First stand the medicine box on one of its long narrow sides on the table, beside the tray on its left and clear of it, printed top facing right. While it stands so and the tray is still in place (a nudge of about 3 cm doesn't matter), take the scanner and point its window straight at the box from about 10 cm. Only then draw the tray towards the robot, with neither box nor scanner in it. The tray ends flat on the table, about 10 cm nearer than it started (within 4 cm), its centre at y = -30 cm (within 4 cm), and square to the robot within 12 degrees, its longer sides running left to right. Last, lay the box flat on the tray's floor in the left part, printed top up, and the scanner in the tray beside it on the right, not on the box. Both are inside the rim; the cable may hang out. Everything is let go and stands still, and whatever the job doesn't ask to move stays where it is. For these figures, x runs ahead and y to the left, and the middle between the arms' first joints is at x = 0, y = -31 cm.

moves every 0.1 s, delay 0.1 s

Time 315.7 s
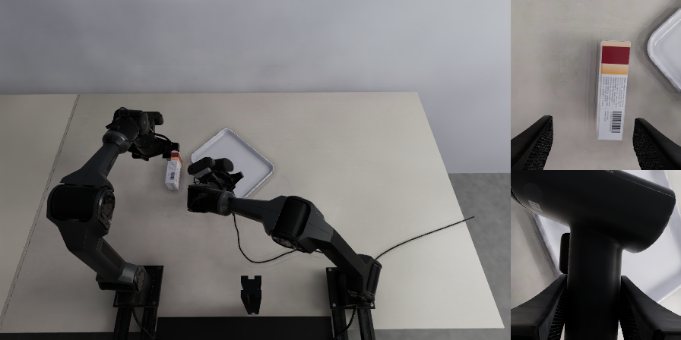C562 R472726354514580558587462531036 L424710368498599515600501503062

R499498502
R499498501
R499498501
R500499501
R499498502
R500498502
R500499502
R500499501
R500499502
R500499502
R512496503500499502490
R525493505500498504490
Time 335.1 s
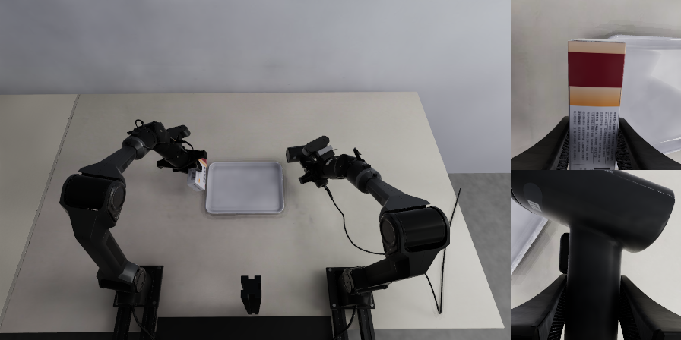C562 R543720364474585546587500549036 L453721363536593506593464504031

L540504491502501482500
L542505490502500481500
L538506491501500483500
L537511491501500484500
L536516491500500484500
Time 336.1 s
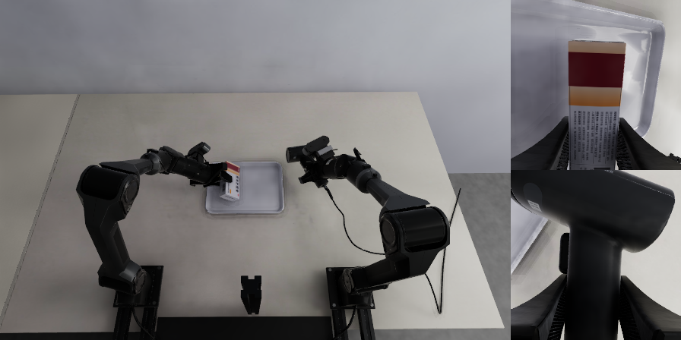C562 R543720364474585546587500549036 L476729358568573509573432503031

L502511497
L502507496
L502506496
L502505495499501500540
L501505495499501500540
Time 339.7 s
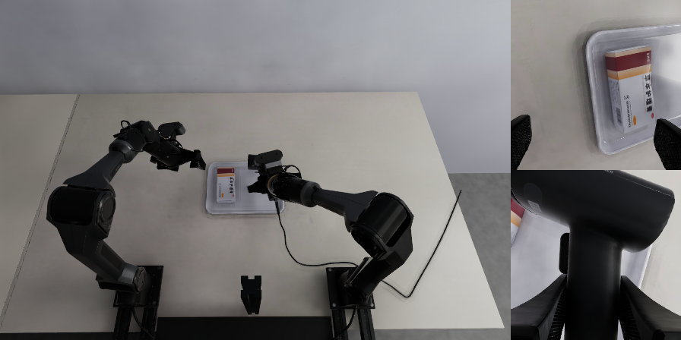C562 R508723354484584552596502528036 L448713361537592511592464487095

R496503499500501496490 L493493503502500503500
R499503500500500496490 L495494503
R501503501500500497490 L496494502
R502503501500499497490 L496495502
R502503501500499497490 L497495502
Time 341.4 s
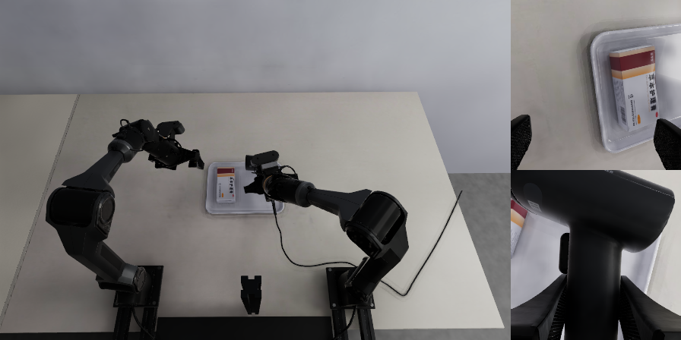C562 R506723354486585551596500526036 L447712362535593512593467486095

L497495502
L497496502
L497496503
R499509500 L496495502
R497516500 L497495502
R496523500 L497496502
R494526500 L497496502
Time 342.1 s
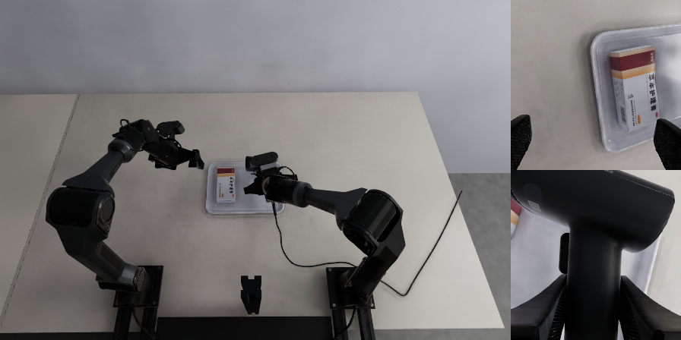C562 R506726354488585552597498526036 L447712362535593512593467486095

R495524499 L497495503
R497521498 L497495502
R498515497 L497495502
R499510497 L496496502
R499506497 L497496502
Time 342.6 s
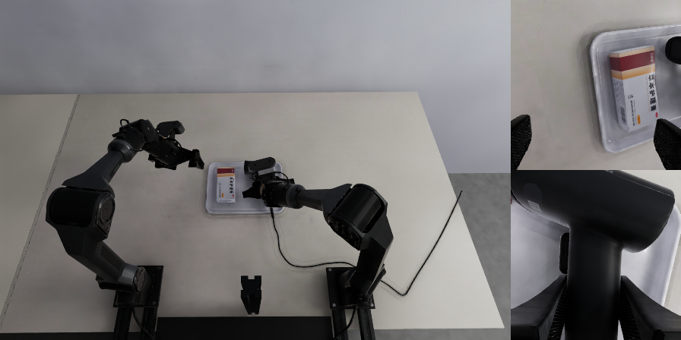C562 R505734355488584552597498526036 L447712362535593512593467486095

R500504497 L497496502
R500503497499499500527 L496496502
R500503497499499500527 L496496502
R500503497499499500518 L497496502
R501503497 L497496502
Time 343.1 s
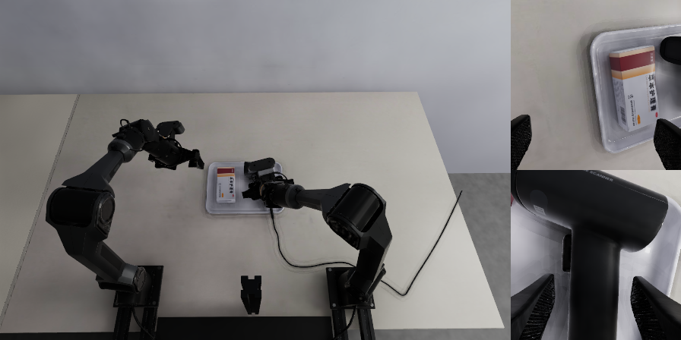C562 R504734355487584552596499526060 L447712362535593512593467486095

R501503497 L497496502
R501503497 L497496502
R501503497 L497496502
R503495492 L497496502
R504487487 L498496502
R511475482 L498498501
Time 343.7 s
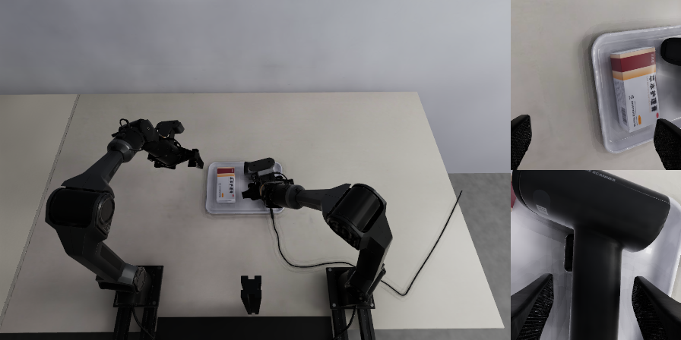C562 R504734355487584552596499527061 L447711362535593513593467485095

R516466479
R530462482
R539461485
R545465489
R548469494498501498500
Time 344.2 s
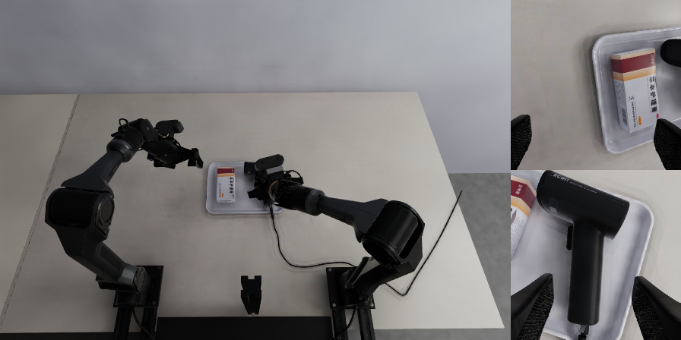C562 R510717349484583553596501528061 L447711362535593513593467486095

R539479495498500498500
R529486496
R517495495
R511500496
R507503496
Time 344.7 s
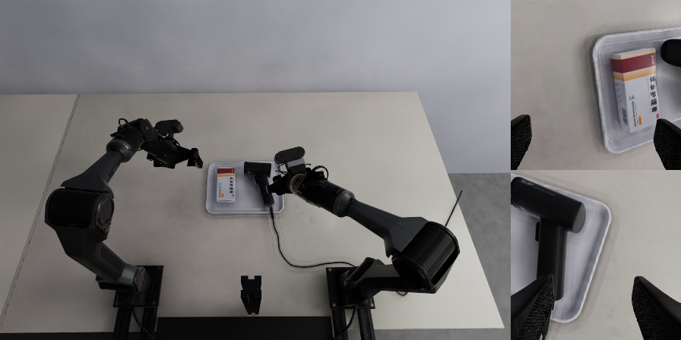C562 R522708348485583553596500528061 L446711362534593513593467486095

R506503496
R505503496
R505503496
R505503496
R505503496
R505503496
R505503496
R504503497
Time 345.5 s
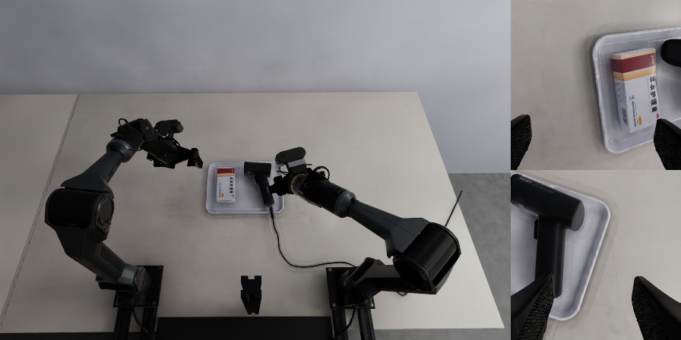C562 R523709348485584552596500528061 L446711362534593513593467486095

R502501499
hold
hold
hold
hold
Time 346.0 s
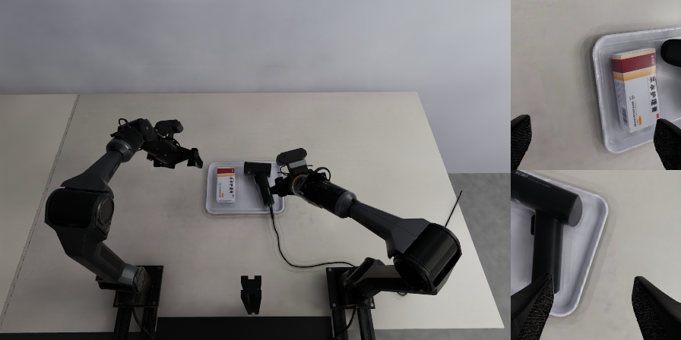C562 R523709347486584552596499528061 L446711362534593513593467486095

hold
hold
hold
hold
hold
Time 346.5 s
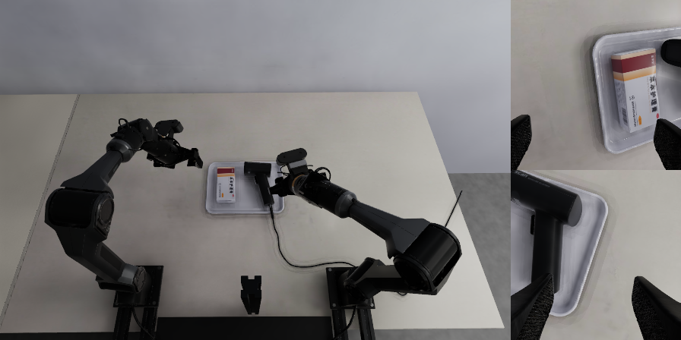C562 R523709347486585551596499528061 L446711362534593513593467486095

hold
hold
hold
hold
hold
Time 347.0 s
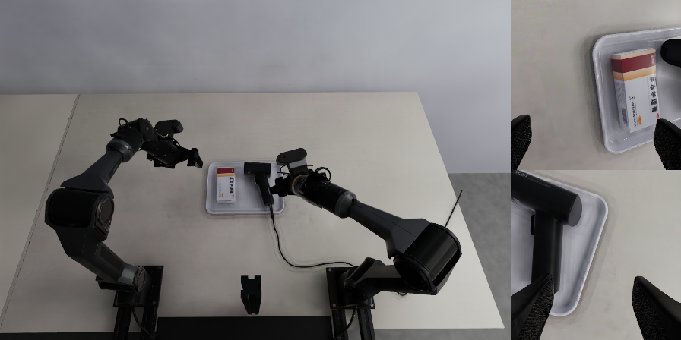C562 R523709347486585551596499528061 L446711362534593513593467486095

done
